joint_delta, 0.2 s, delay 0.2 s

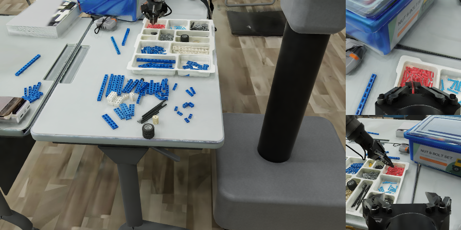R joints -125 68 70 136 31 -27 -25, 290 -334 122, 78 19 -60, 23 -97 -1, 88. L joints 154 88 -91 -76 -92 24 2, 482 -241 32, 15 -56 -81, -97 -26 0, 3. Camera 326 934 568, 5 -77 -64, -100 -7 0

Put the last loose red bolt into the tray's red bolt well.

L500500503500500501500497
